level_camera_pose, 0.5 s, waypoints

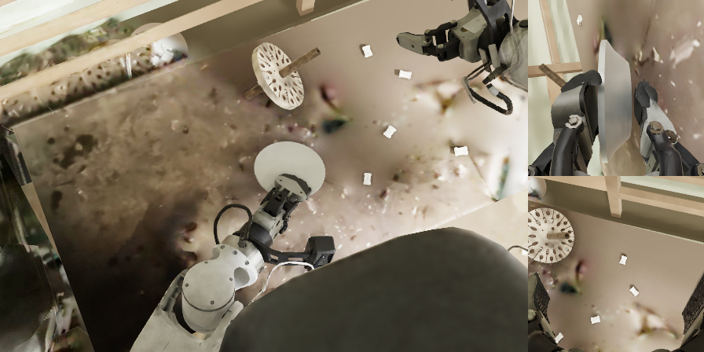R 237 722 375, -51 59 62, 79 4 61, 120. L 54 923 152, 56 42 71, -9 89 -46, 28. Camera 981, 0 98 19, 100 0 0
R559680344449559562579504561120 L513731288556542571491589454028

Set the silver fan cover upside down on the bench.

L513735288556542572492589455000
